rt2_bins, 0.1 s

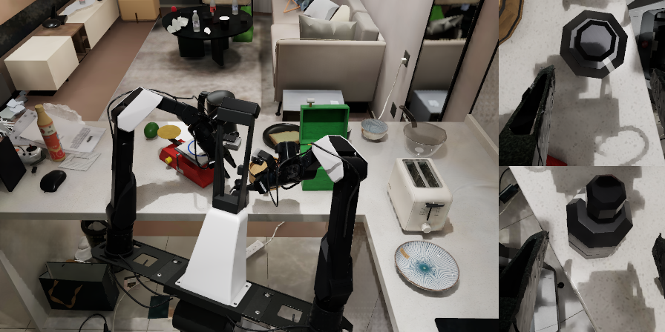R 283 9 130, 14 80 -58, 99 -16 1, 62. L 293 93 144, 8 -56 -83, -99 -11 -2, 55. Camera -623 -373 1003, 71 31 -63, 39 -92 -1

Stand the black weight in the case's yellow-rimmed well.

0 131 133 132 121 130 137 109 124 136 131 122 125 140 100
